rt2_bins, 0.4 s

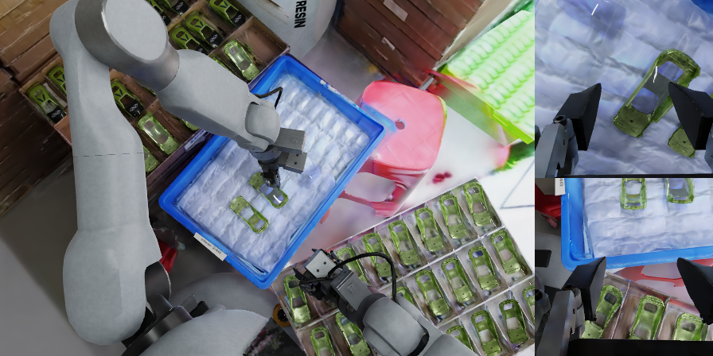R 251 69 224, -2 59 -81, 100 3 0, 59. L 364 262 146, 6 -22 -97, -82 -56 8, 57. Camera 150 85 1244, 16 17 -97, 73 -69 0

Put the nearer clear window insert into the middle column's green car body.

0 128 128 128 128 128 128 96 151 117 127 144 140 215 105
